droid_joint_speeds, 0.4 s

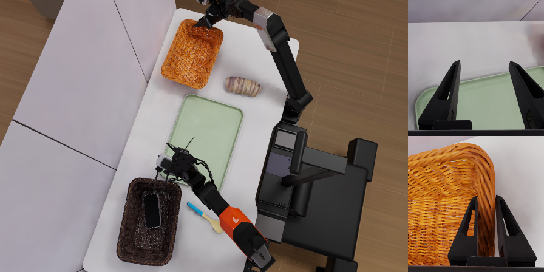R joints -31 133 -111 27 35 -5, 516 -522 79, 72 22 -66, -7 -92 -38, 16. L joints -32 112 -80 -6 4 -23, 460 63 166, 77 -41 -49, -27 -90 33, 51. Camera 282 225 1260, 5 -23 -97, -96 -29 2

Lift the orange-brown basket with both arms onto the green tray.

[0.23, 0.31, -0.66, 0.22, -0.13, 0.18, 1.00, -0.49, 0.58, -0.76, 0.37, 0.82, -0.87, 0.47]
